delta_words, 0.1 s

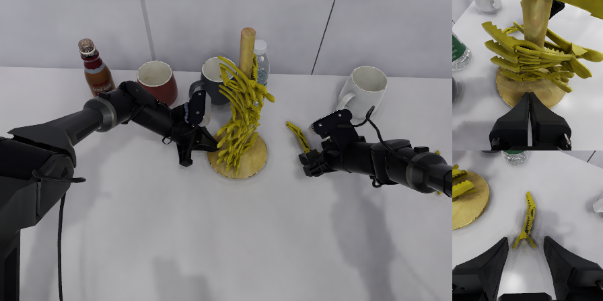R 207 670 414, -32 78 55, 86 0 50, 55. L -16 675 430, 72 70 1, -1 2 -100, 0. Camera 695, 2 85 53, 100 -2 0

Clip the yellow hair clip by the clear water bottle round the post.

R left 1 down 6 near 1 tipnear 1 open 1 L left 3 down 9 near 2 tipnear 1 tipleft 1
